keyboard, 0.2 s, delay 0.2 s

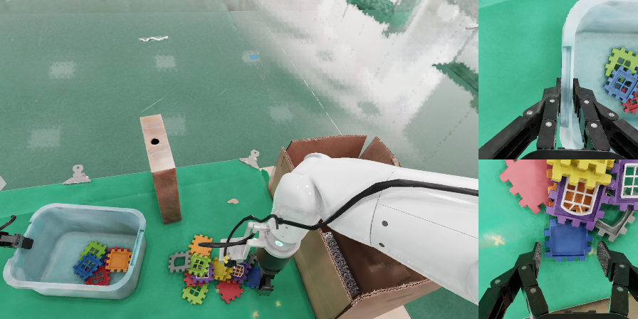R 123 727 232, -1 100 3, 5 -3 100, 64. L -408 637 255, 7 95 31, 100 -7 -3, 13. Camera 745, 8 77 64, 100 -10 0

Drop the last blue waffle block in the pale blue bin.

R> f1 i1 x23 L> x10
